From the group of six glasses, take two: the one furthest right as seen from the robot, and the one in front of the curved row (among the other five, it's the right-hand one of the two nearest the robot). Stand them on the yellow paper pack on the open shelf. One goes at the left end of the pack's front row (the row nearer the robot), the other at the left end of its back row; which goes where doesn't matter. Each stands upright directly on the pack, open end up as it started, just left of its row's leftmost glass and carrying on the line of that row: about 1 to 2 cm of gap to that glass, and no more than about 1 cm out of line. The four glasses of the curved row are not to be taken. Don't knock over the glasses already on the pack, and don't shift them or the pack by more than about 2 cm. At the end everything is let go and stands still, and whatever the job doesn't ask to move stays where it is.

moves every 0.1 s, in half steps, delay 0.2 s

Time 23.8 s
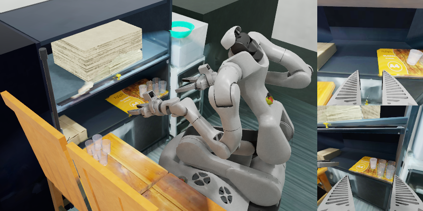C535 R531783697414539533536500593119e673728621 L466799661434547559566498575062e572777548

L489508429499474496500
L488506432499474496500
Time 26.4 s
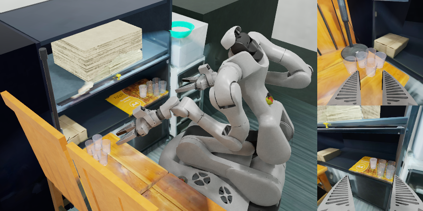C535 R531783697414539533536500593119e673728621 L450801597416554492491500600062e586775556

L503504503
L503506503
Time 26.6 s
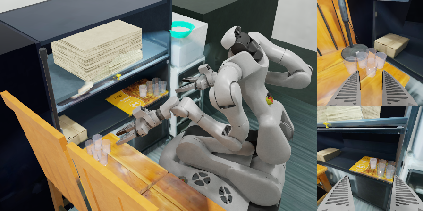C535 R531783697414539533536500593119e673728621 L450801597416554492491500600062e585775556

L503506503
L503504503
L503504503
L503506503
L503506503
L503506503
L503504503
L503504503
L503504501
L503504501
L501504502
L501504502
L503504501
L503502503
L503504503
L501504504
L501504502
L503502503
L503502503
L503504503
L503504501
L486518501
L468534502
L458536504
L459528505
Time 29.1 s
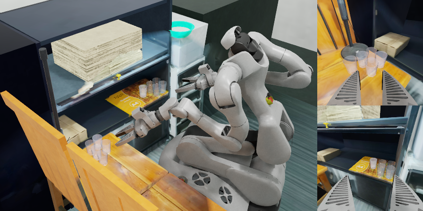C535 R531783697414539533536500593119e673728621 L448804597417555492491500600062e584775556

L465522503
L471518503
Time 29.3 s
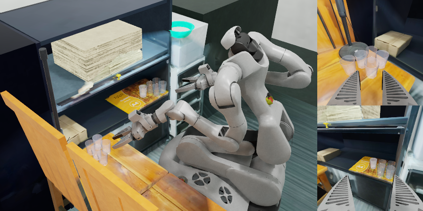C535 R531783697414539533536500593119e673728621 L444807596417555492491500600062e582776556

L477514503e471504488
L486508503e477504485
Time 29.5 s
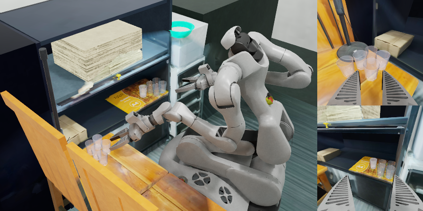C535 R531783697414539533536500593119e673728621 L441809596417555492491500600062e580776556

L488504496
L487508499
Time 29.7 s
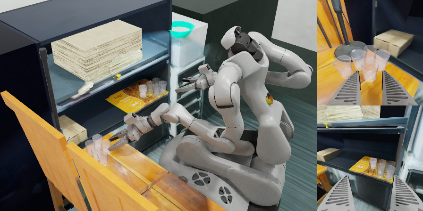C535 R531783697414539533536500593119e673728621 L439811597417555493491500600062e577776555

L487508501
L488506503
